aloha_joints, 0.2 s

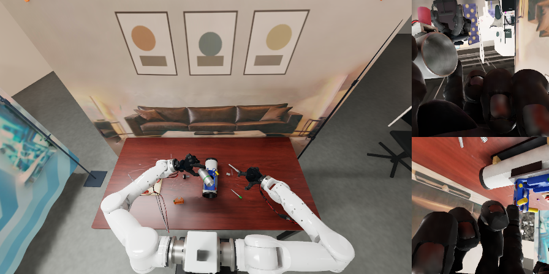R joints -74 -4 51 -111 -27 -16 -12, 410 -245 246, -14 40 -91, -94 -34 0, 72, tips -76 -109 163, -51 -198 171, -30 -151 102, -14 -149 95, -2 -130 70. L joints 26 -38 -7 -87 36 -41 45, 427 30 352, -32 -78 -53, 47 -62 62, 42, tips -33 126 204, -16 173 194, -1 133 118, 2 131 100, 14 126 83. Camera -71 -30 1282, 63 4 -77, 4 -100 -2
[0.457, -0.660, -0.129, -1.514, 0.621, -0.718, 0.778, 0.45, -0.033, 0.126, 0.204, -0.016, 0.173, 0.194, -0.001, 0.133, 0.118, 0.002, 0.131, 0.100, 0.014, 0.126, 0.083, -1.297, -0.074, 0.897, -1.933, -0.467, -0.275, -0.204, 0.75, -0.076, -0.109, 0.163, -0.051, -0.198, 0.171, -0.030, -0.151, 0.102, -0.014, -0.149, 0.095, -0.002, -0.130, 0.070]

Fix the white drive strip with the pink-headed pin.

[0.570, -0.659, -0.133, -1.512, 0.621, -0.623, 0.922, 0.31, -0.033, 0.126, 0.204, -0.016, 0.173, 0.194, -0.001, 0.133, 0.118, 0.002, 0.131, 0.100, 0.014, 0.126, 0.083, -1.297, -0.074, 0.897, -1.933, -0.467, -0.275, -0.205, 0.77, -0.076, -0.110, 0.164, -0.050, -0.198, 0.171, -0.030, -0.151, 0.102, -0.014, -0.149, 0.095, -0.003, -0.130, 0.070]
